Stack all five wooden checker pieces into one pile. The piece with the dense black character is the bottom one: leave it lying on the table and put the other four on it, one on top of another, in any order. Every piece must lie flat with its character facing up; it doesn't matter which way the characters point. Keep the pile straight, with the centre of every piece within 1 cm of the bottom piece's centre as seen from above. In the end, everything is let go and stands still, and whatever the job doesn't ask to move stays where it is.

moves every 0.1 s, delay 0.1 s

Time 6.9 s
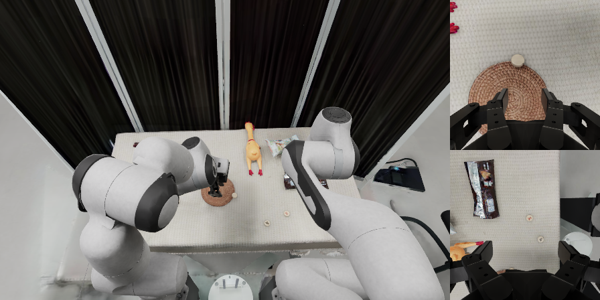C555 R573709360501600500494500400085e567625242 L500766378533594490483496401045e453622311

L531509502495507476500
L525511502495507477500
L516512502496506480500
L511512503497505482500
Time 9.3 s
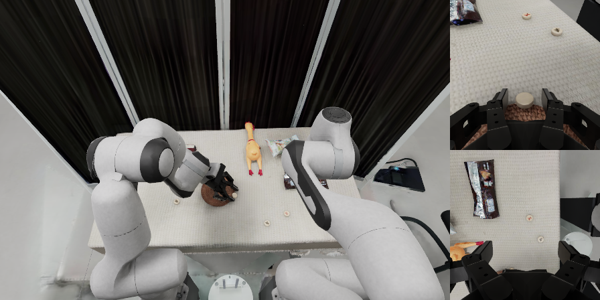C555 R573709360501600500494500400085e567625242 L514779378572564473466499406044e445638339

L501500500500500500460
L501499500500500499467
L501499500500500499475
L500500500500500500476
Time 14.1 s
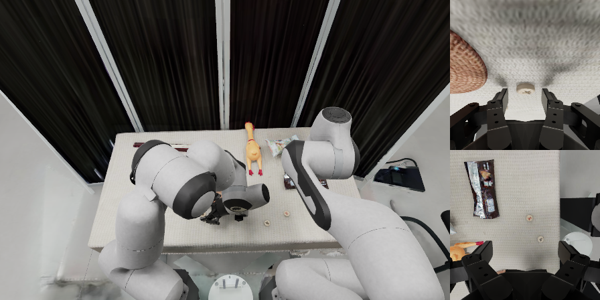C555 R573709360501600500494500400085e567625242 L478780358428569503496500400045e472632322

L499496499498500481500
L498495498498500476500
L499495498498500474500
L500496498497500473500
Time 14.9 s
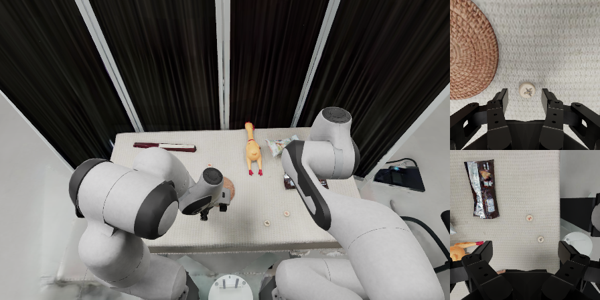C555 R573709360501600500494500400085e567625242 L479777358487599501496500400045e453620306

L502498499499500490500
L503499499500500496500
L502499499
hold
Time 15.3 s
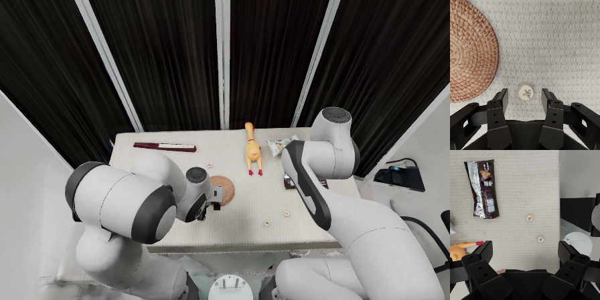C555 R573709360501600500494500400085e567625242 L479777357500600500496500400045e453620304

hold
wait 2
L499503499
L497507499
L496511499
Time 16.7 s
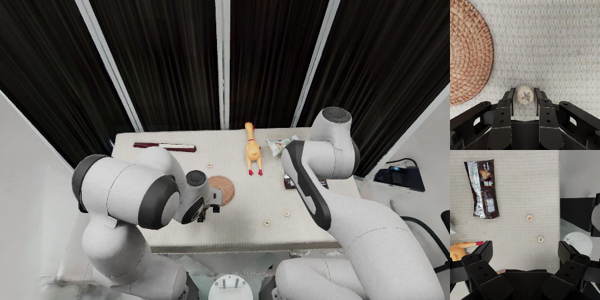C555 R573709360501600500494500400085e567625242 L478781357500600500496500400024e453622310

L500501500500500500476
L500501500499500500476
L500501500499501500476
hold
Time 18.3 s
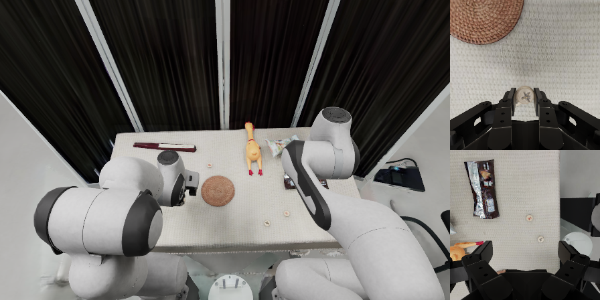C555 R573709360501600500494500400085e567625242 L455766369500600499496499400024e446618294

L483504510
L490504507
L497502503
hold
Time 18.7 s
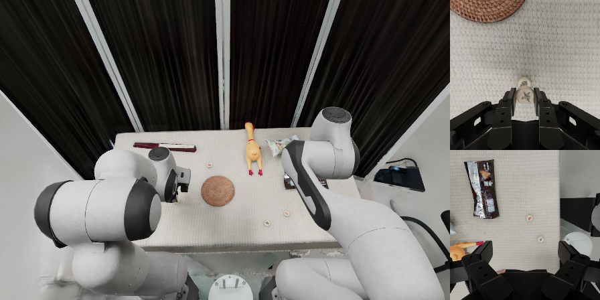C555 R573709360501600500494500400085e567625242 L448768372500600499496499400024e445618299

hold
hold
L500504500
L500509499
L500516499
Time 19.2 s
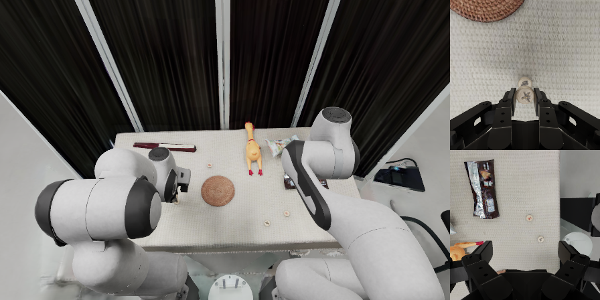C555 R573709360501600500494500400085e567625242 L448769372500600499495499400024e445619300

L500519500
L500517501
L500514501
L500509501
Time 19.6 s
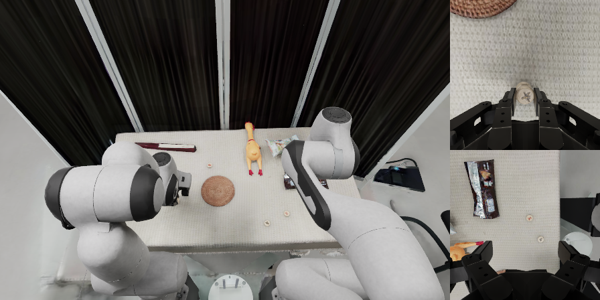C555 R573709360501600500494500400085e567625242 L448776372500600499495499400024e445621309

L499507501
L500504501501499500521
L500502501500499500521
L500500500500500500521
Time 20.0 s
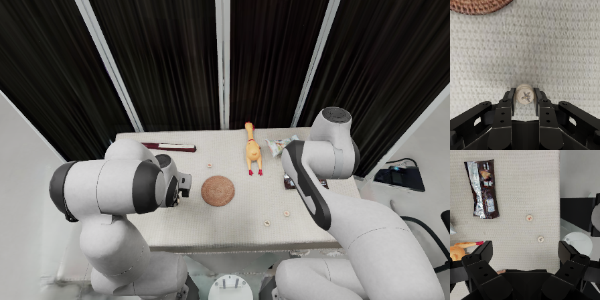C555 R573709360501600500494500400085e567625242 L448779372500600499496499400027e445622312

L500499500500500500515
L500499500500500500506
hold
hold
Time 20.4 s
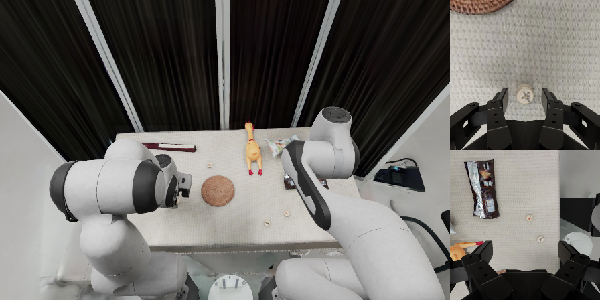C555 R573709360501600500494500400085e567625242 L448779372500600499496499400045e445622312

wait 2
L501493500
L501486500
L513481514
L524482528
L538489545
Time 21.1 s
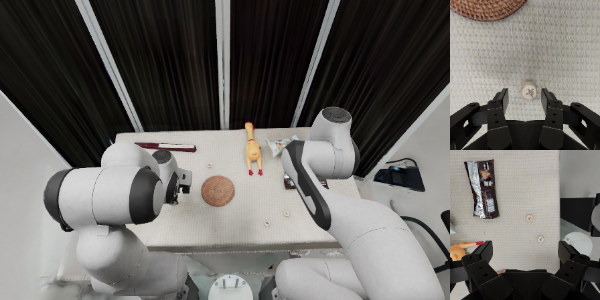C555 R573709360501600500494500400085e567625242 L450773376500600500496500400045e445620308

L542494551
L542500553
L541501552
L539503550
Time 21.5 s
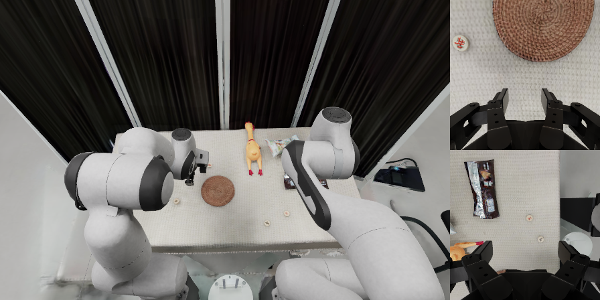C555 R573709360501600500494500400085e567625242 L467770397500600500496500400045e449625318

L538505548
L531508540
L525509532
L514509519
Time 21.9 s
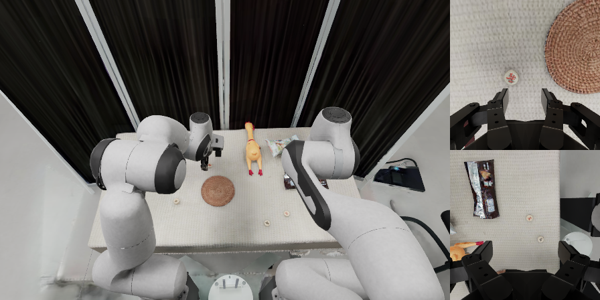C555 R573709360501600500494500400085e567625242 L481772416500600499496499400045e453632331

L508509511
L503507504
L501503502
hold
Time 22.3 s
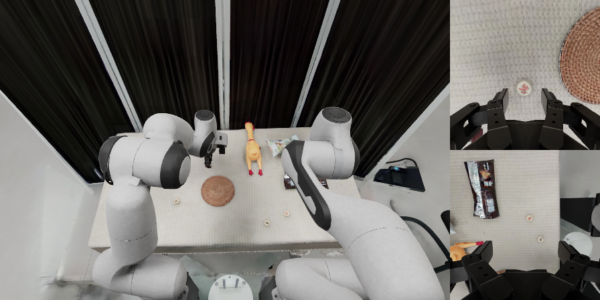C555 R573709360501600500494500400085e567625242 L484774420500600499496499400045e455636336

hold
hold
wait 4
L500507500
L500512500
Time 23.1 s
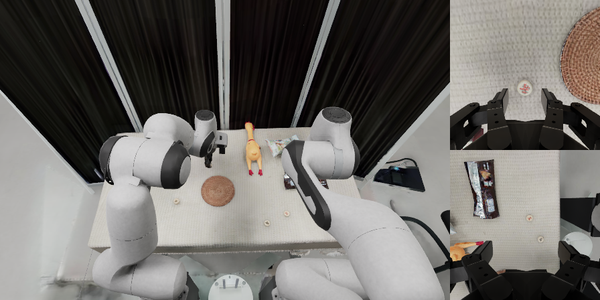C555 R573709360501600500494500400085e567625242 L484775420500600499496499400045e455636336

L500517500
L500516501
L500510501
L500506501
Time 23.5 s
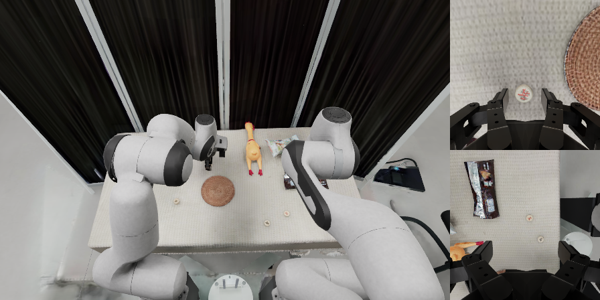C555 R573709360501600500494500400085e567625242 L484781419500600499496499400045e456639339

L500501501500500500460
L500501501500500500460
L501500501500500500460
L501500501500500500467
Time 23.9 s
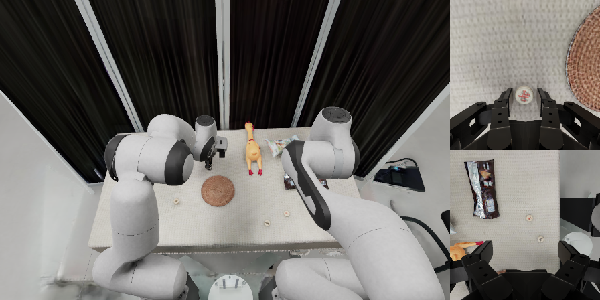C555 R573709360501600500494500400085e567625242 L484782420500600499496499400029e456640340

L500501500500500500476
L500501500500500500477
L500501500500500500477
L500494500
L500488500
L494474493
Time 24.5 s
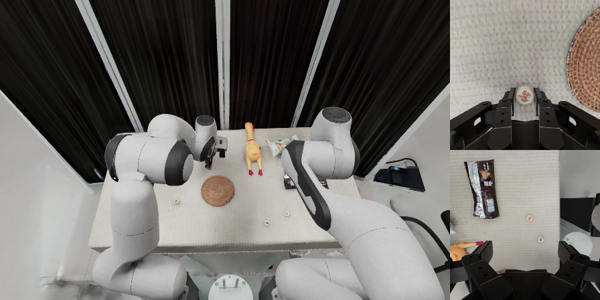C555 R573709360501600500494500400085e567625242 L484781420500600500496500400024e456639338

L489466485
L477466469
L469472459
L464481451
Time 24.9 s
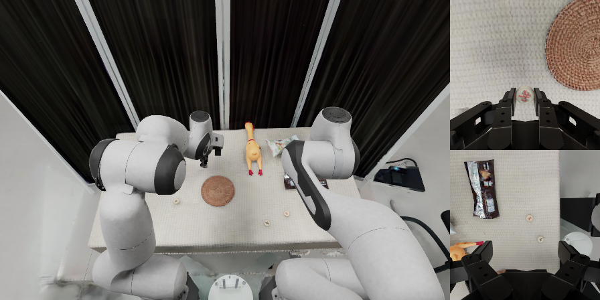C555 R573709360501600500494500400085e567625242 L477769412499600499496499400024e453630327

L464485452
L465491452
L464494453
L465497456
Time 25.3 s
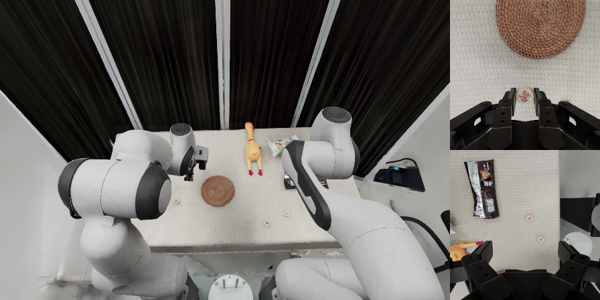C555 R573709360501600500494500400085e567625242 L462763392500600499496499400024e448621310

L467499459
L475503467
L480505473
L489507485
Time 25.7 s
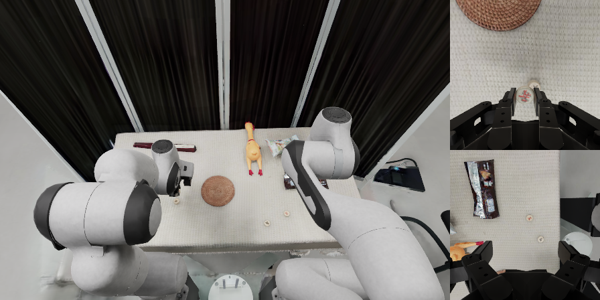C555 R573709360501600500494500400085e567625242 L450764375500600499496499400024e445618297

L493506492
L498503498
hold
hold
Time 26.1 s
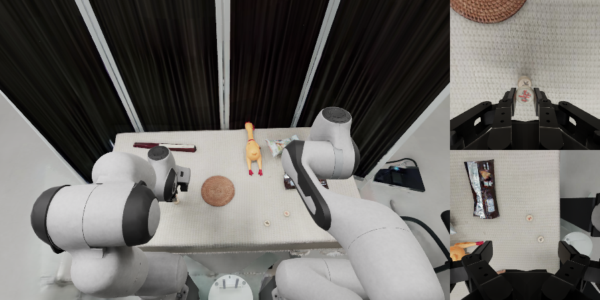C555 R573709360501600500494500400085e567625242 L448766372500600499496499400024e445618296

hold
L499505500
L500510500
L500517500
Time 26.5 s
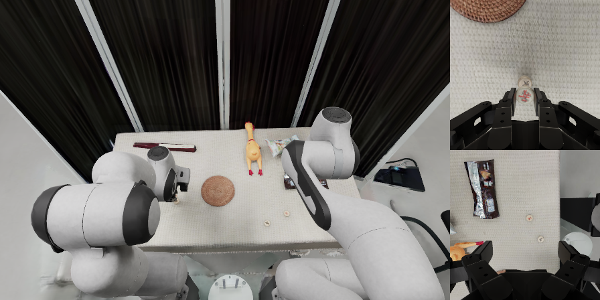C555 R573709360501600500494500400085e567625242 L448767372500600500496500400024e445618297

L500519500
L500517501
L500515501
L500510501
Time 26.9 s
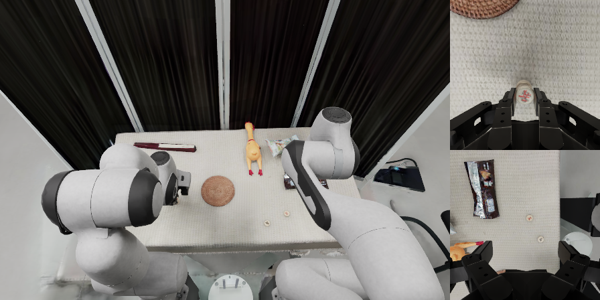C555 R573709360501600500494500400085e567625242 L448774372500600499496499400024e445620306

L500507501
L500503501500500500522
L500502501500500500522
L500501501500500500522
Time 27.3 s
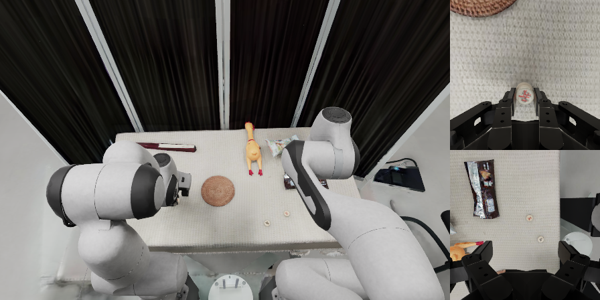C555 R573709360501600500494500400085e567625242 L448777372500600499496500400027e445621309

L500500501500500500515
L500500500500500500506
hold
hold
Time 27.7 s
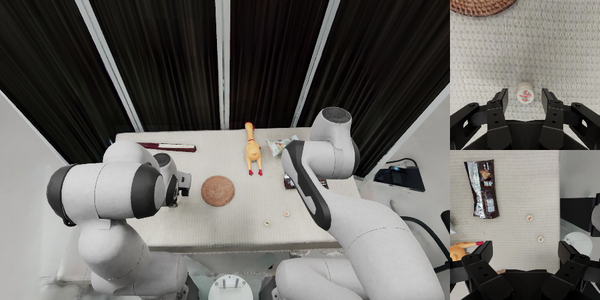C555 R573709360501600500494500400085e567625242 L448777372500600500496500400045e445621309

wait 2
R500507499500500500460 L500493500
R499515499500500500460 L500486500
R498533498500500500464 L493469497
R497545498500500500473 L487458493
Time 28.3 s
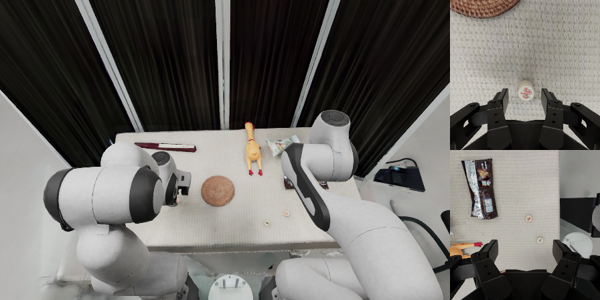C555 R573713360501600500494500400067e567625243 L447773372500600500496500400045e444620304

R496559497501500500484 L468455486500500500540
R495564497501500501493 L456460481500500500540
R495568496 L444471477500500500537
R496567498 L443477476500501500529
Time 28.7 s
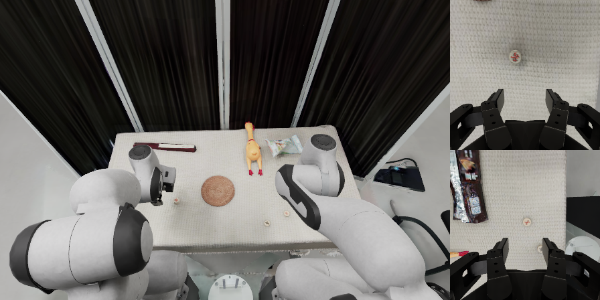C555 R572737357501600499495499400045e568622252 L433756366500600500496500400060e443617280

R497563500 L443483476499501500521
R497561499 L442485476500500500512
R497550500 L444488478
R498541501 L446490478
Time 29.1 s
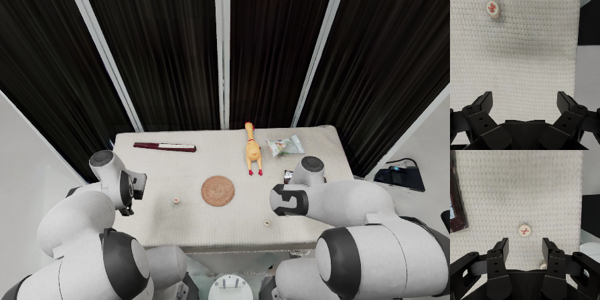C555 R571764356501600499495499400045e569617276 L409749356500600500496500400085e444619266

R499525502 L456493483
R500516502 L464494487
R500506502 L477497492
R500502501 L485499494
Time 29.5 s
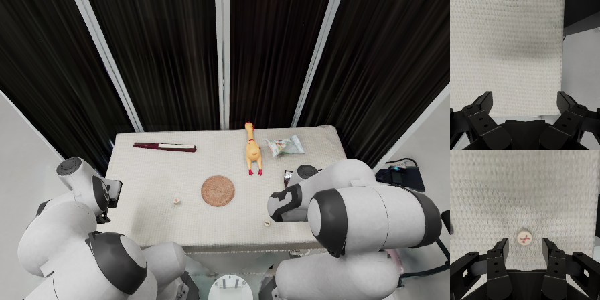C555 R570774356500600500495500400045e569618293 L391746348500600500496500400085e445620264

L494500498
hold
hold
hold
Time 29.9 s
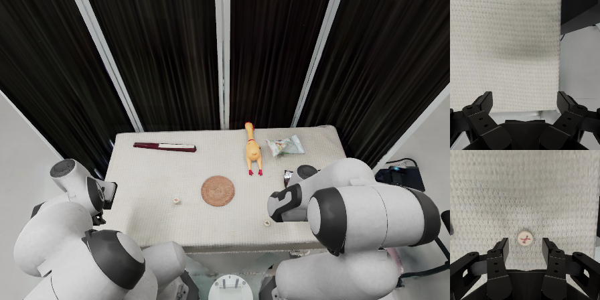C555 R570774356500600500495500400045e569618293 L389746347500600500496500400085e444619264

hold
R500506500
R500512500
R500516500
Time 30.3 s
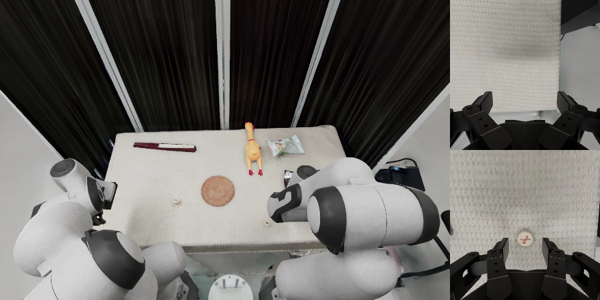C555 R570775356501600500495500400045e569619295 L389746347500600500496500400085e444619264

R500516501
R500511502
R500507501
R501502501500500500460
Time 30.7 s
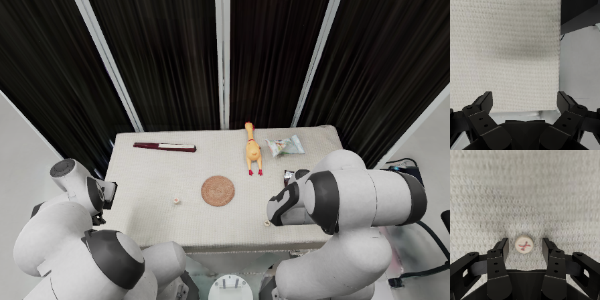C555 R570781356500600500495500400045e569621304 L389746347500600500496500400085e444619264

R501500501500500500460
R501500501500500500460
R501500500500500500469
R501501500500500500477
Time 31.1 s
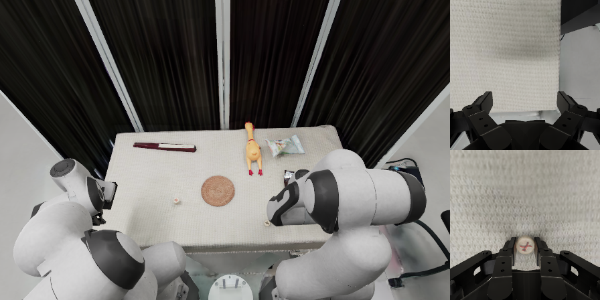C555 R570781356500600500495500400024e569621303 L389746347500600500496500400085e444619264

R501501500500500500476
R500493500500500500476
R500485500
R487471502
R474463503
R453465505
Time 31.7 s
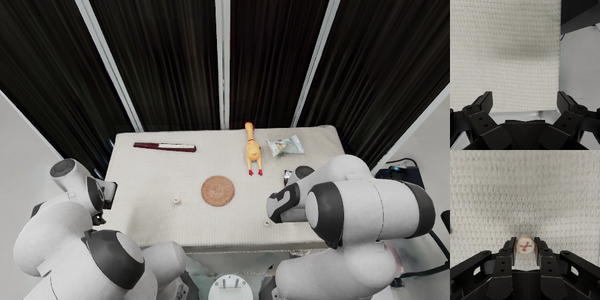C555 R568774357501600500495500400024e568619295 L389746347500600500496500400085e444619264

R443471506
R436479508
R436483509
R437487509
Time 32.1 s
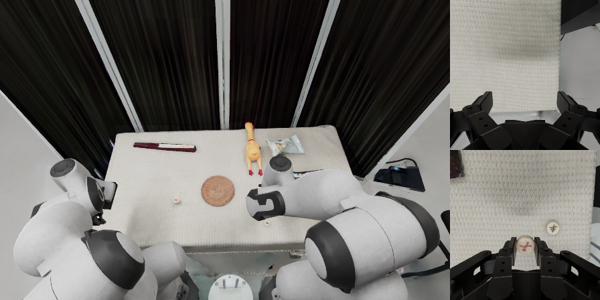C555 R544763360500600500495500400024e564617283 L389746347500600500496500400085e444619264

R436490509
R436492510
R437493510
R437495510
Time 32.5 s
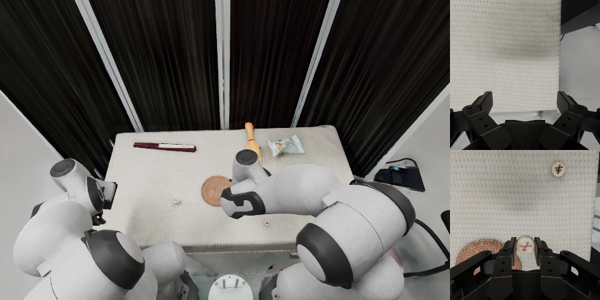C555 R516759363500600500495500400024e559618288 L389746347500600500496500400085e444619264

R436496510
R436497511
R436498511
R436500510
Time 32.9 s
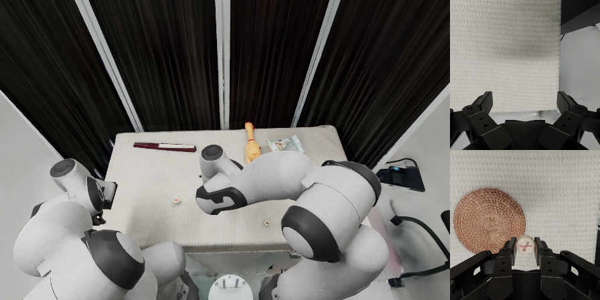C555 R489757366500600500495500400024e553622300 L389746347500600500496500400085e444619264

R436502510
R439503510
R441505511
R452507509
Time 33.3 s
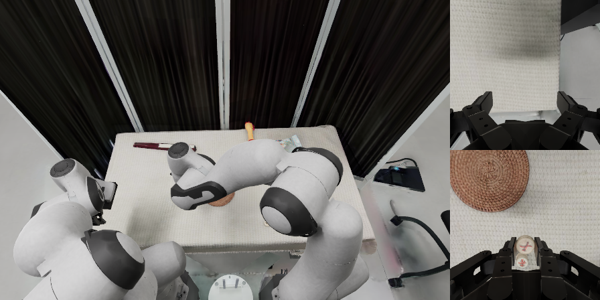C555 R462759369500600500495500400024e543630314 L389746347500600500496500400085e444619264

R462508507
R479507504
R487507503
R495503501
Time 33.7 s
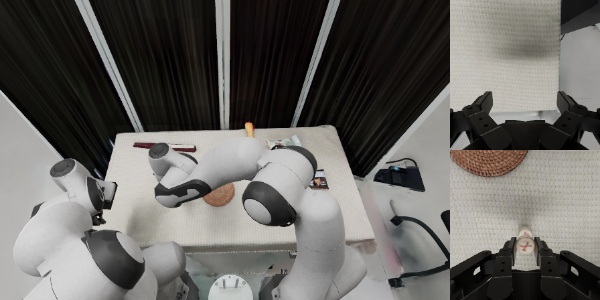C555 R449763372500600499495499400024e535638321 L389746347500600500496500400085e444619264

R498499500
R500496499
R500497499
R500497499
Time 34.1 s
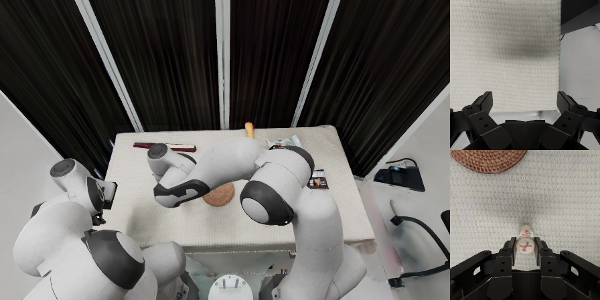C555 R448764372500600499495499400024e534639322 L389746347500600500496500400085e444619264

R500497499
R500498499
hold
hold
hold
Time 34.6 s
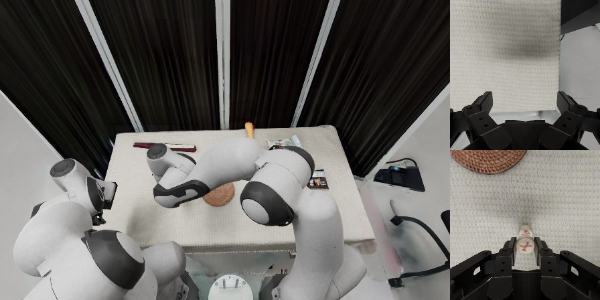C555 R448764372501600500494500400024e534639321 L389746347500600500496500400085e444619264

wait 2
R500504500
R500509500
R499516499
R498520500
R499518500
R499514501
